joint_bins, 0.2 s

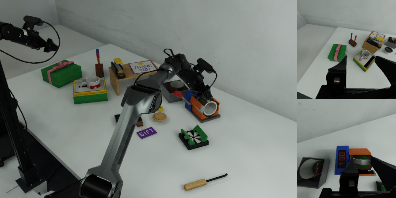R joints 16 141 -132 -29 55 49, 608 -196 110, 61 -22 -76, -35 -94 -1, 51. L joints 14 43 -43 0 38 -1, 250 360 261, 79 21 -57, 24 -97 -1, 82. Camera -274 -748 738, 60 59 -54, 70 -71 -1

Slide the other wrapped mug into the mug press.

128 129 126 128 129 128 99 128 128 128 128 128 128 210
